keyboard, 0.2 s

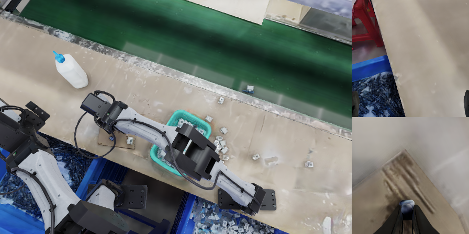R -242 792 241, -30 91 28, 68 -1 74, 12. L -482 630 188, -62 58 53, 65 0 76, 97. Camera 814, 0 96 30, 100 0 0

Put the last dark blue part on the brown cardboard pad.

R> z12
